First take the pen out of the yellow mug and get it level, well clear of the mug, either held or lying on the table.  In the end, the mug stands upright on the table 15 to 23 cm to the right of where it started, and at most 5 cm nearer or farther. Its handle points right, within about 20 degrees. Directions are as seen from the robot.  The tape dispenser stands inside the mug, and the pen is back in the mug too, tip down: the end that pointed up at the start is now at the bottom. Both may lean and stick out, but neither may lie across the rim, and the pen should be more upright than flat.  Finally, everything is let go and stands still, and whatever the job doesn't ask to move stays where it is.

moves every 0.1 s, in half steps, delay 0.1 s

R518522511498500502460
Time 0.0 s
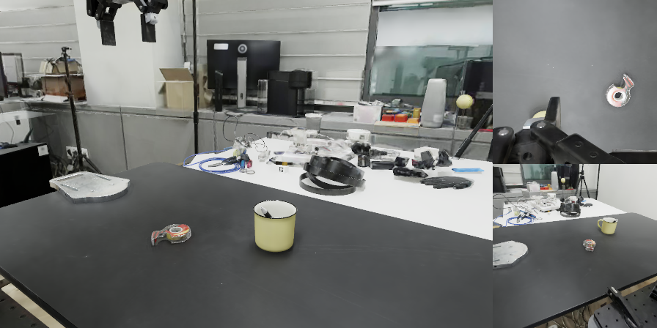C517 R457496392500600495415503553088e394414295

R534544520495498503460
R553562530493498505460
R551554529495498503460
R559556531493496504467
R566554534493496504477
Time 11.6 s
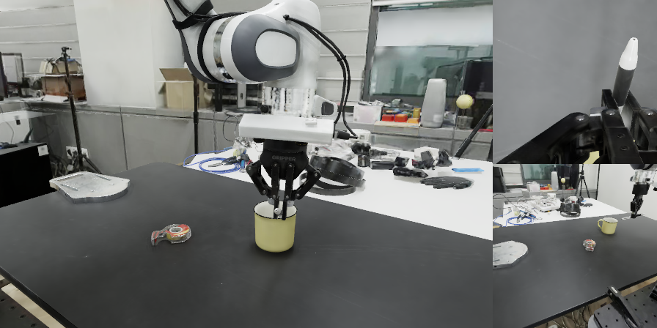C517 R517568391496600498401497516010e448425343

R500532439536460495490
R502534440536460495490
R506536440534460497490
R509540443534460497490
R512546449535460499490
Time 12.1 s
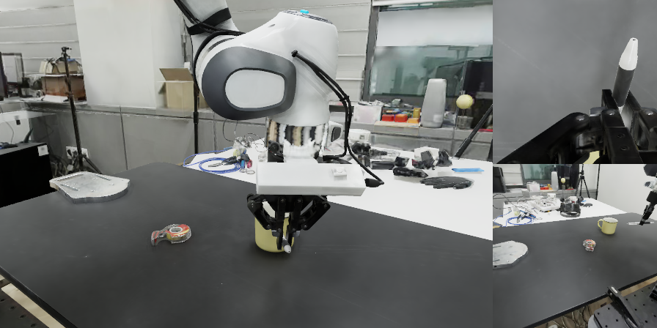C517 R518575380496599516400497493010e453425334

R515552452535460501490
R517560460533462504490
R517564472529468504490
R516560489527474505490
R514542507522482506490
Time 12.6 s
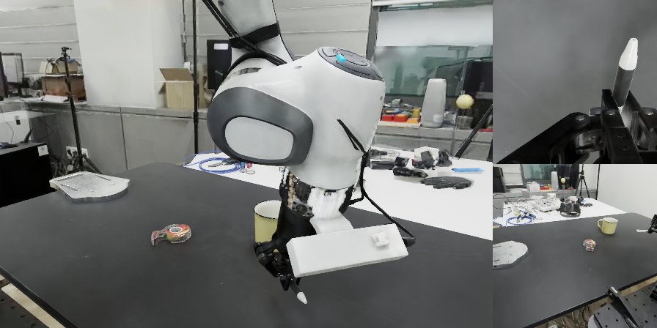C517 R519586367489594532405499468010e464431320

R512534518515490505490
R511528522511494504490
R509524525509496502490
R510522520509498502490
R511522516506498501490
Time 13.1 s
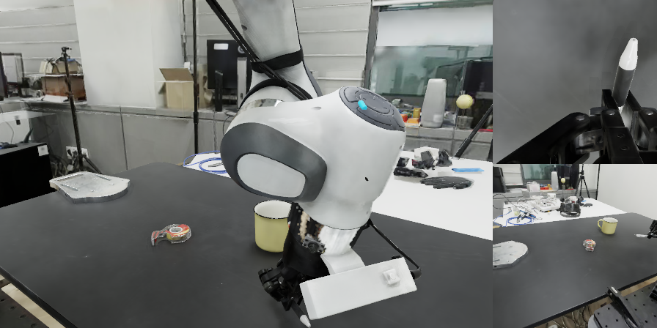C517 R519592367485592535407499463010e470437316

R513522514506500501490
R514522511
R514522509
R514520507
R513514506
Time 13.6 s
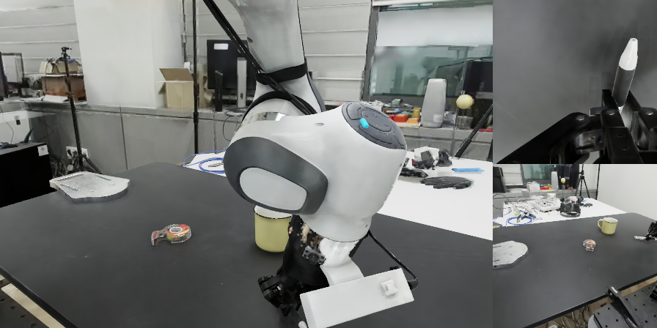C517 R518595368484592536407498463010e472440316

R515508505
R515504505
R515502505
R511502506
R507502505
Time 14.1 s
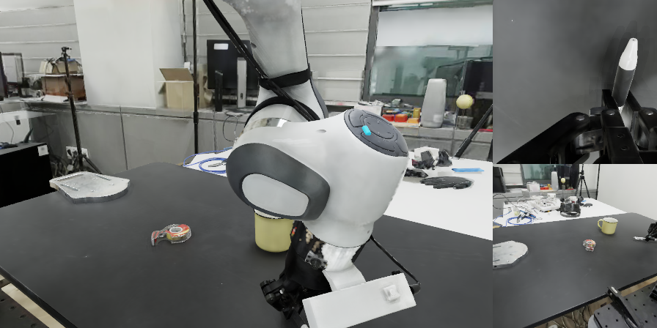C517 R520596368485592537407499463010e473441315

R503502505
R501500506
R499498504
hold
hold
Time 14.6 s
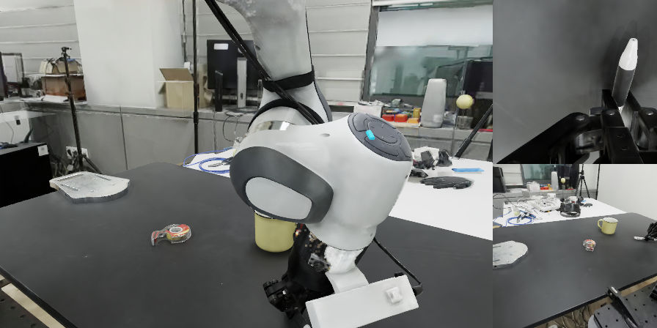C517 R520597369485591538407500463010e474442315

hold
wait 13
R498498498500498500526
R498498498500498500526
R498498498500498500525
R498496498500500500517
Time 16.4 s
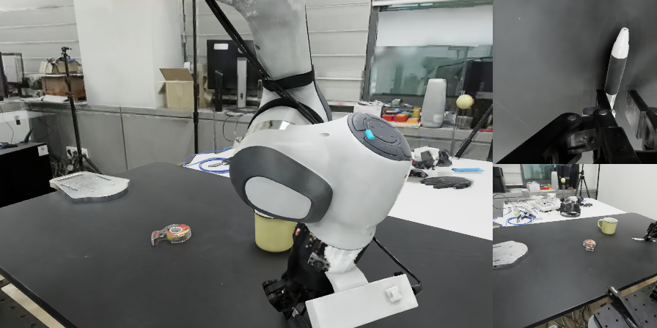C517 R520597369485591538407500463024e474441315

R498454498495492497508
R498412500491486494500
R492398532484474491500
R482396563477464488500
R472418583475464487500
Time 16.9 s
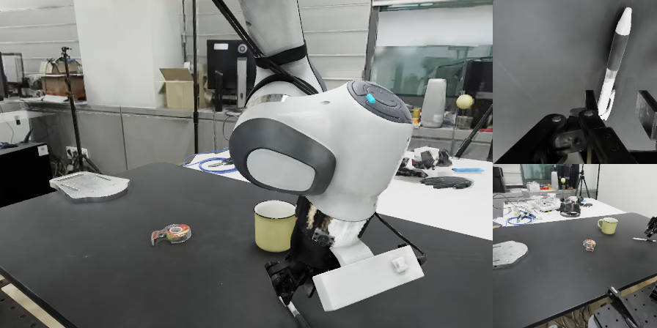C517 R522585372486593534411504454036e467435319

R467442590475468487500
R467462582477472488500
R476470572479474488500
R483472569481474487500
R487472568481476487500
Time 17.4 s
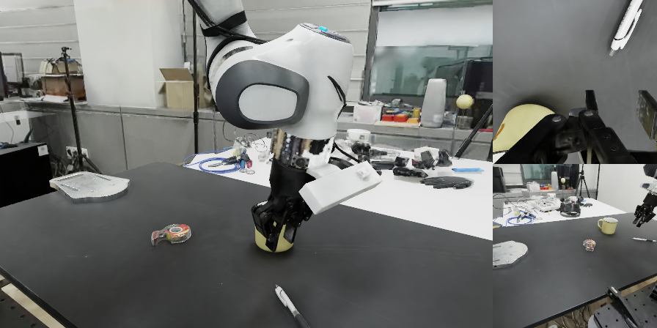C517 R516576389490597522422506437036e458428330

R490470575483476485500
R494472581483476485500
R495476576483478487500
R499484555486486491500
R503492544486488493500
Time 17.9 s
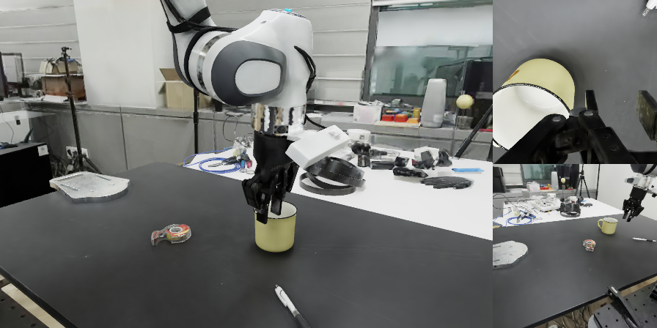C517 R512570405497599513436508424036e452426338

R505500536488490492500
R507504533488490492500
R505506534489492494500
R506508531491494494500
R507510527491496496500
